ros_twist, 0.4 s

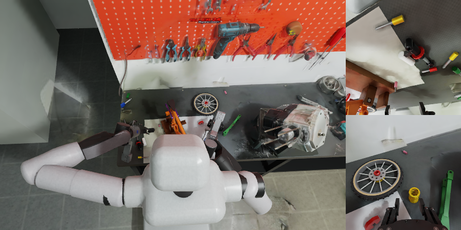R 412 -243 67, 79 -36 -50, -43 -90 -4, 39. L 368 154 112, 49 -31 -81, 43 90 -8, 61. Camera -117 42 1152, 47 -3 -88, -5 -100 1

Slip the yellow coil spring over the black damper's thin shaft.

right_twist: {linear: {x: -0.003, y: -0.019, z: -0.012}, angular: {x: -0.09, y: 0.01, z: -0.02}}
right_gripper: {position: 0.040}
left_twist: {linear: {x: -0.015, y: 0.017, z: -0.025}, angular: {x: 0.14, y: 0.45, z: 0.40}}
left_gripper: {position: 0.063}
